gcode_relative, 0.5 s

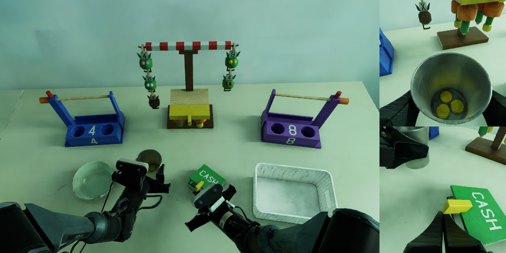R 258 -23 56, 66 53 -54, 63 -78 1, 0. L 335 118 87, 87 -21 -45, -24 -97 -1, 71. Camera 16 -12 766, 56 1 -83, 0 -100 -2

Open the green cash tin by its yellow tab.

T1 G91 G1 X27.5 Y-22.9 Z43.7 A-0.1 B0.0 C0.0 S0.0
T2 G91 G1 X0.0 Y0.0 Z0.0 A0.0 B0.0 C0.0 S52.0
